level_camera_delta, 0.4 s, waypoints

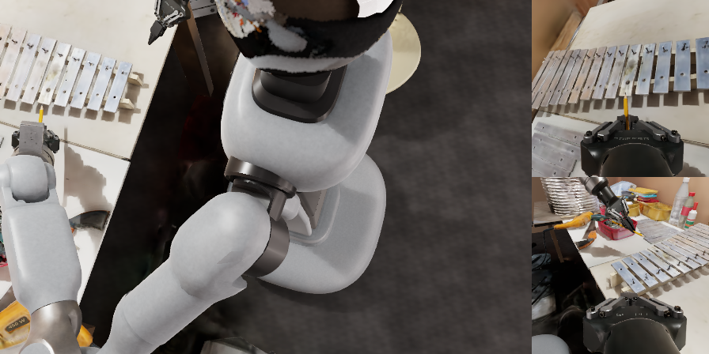R -270 1065 534, -59 53 -60, -71 0 70, 0. L -519 1084 336, -30 74 60, 92 38 -1, 7. Camera 1196, 0 98 19, 100 0 0

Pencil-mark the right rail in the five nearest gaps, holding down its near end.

R500500500500500500500 L504526464520428471493
